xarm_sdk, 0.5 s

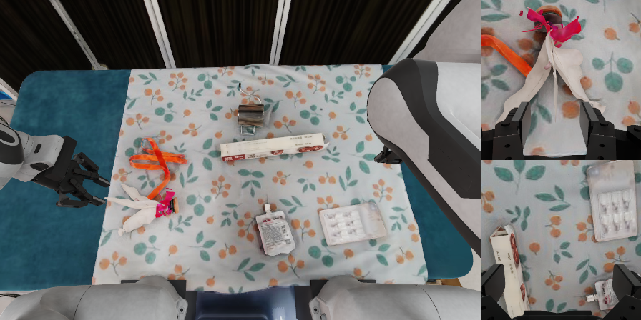R 332 -258 297, -1 1 -100, -100 1 1, 85. L 264 371 135, -15 -50 -85, -99 1 17, 40. Camera 65 25 839, 37 0 -93, 0 -100 0
right.set_servo_cartesian([331.7, -257.9, 297.4, 179.6, 0.8, -90.5])
right.set_gripper_position(849)
left.set_servo_cartesian([264.0, 371.1, 135.5, 168.6, -29.6, -85.1])
left.set_gripper_position(404)

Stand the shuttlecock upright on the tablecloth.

left.set_servo_cartesian([256.1, 344.3, 93.0, 169.1, -29.0, -85.4])
left.set_gripper_position(406)
